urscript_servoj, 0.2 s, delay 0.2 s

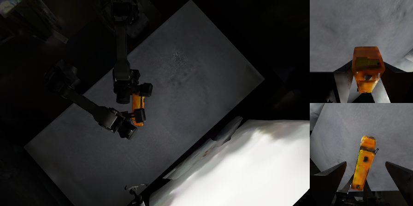R joints 16 118 110 -68 -16 49, 421 -79 157, 15 33 -93, -49 -79 -37, 86. L joints -41 110 87 -51 -17 -169, 354 10 105, 39 5 -92, 70 64 33, 38. Camera 495 -3 1363, -4 4 -100, 65 76 0
servoj([0.2753, 2.0582, 1.9266, -1.1860, -0.2851, 0.8608]) # right
rq_move(0) # right
servoj([-0.7175, 1.9208, 1.5171, -0.8872, -0.3006, -2.9452]) # left
rq_move(142) # left

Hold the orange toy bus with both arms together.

servoj([0.2862, 2.0762, 1.8870, -1.1296, -0.2869, 0.9589]) # right
rq_move(255) # left
